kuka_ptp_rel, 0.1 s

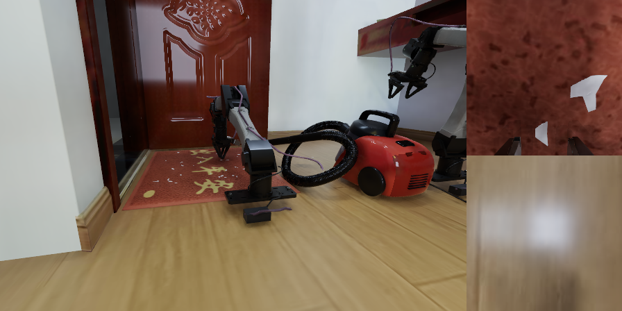R joints -12 74 91 -80 -6 -12, 271 -390 319, 47 1 -89, 2 -100 0, 90. L joints 3 152 139 -77 0 78, 506 373 35, 0 0 -100, -97 -26 -1, 21. Camera -569 560 306, 95 -22 -24, -23 -97 0

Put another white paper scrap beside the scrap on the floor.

L: PTP_REL {A1 -0.06, A2 0.40, A3 0.33, A4 -0.13, A5 -0.10, A6 0.22}
L: GRIP(22.4)
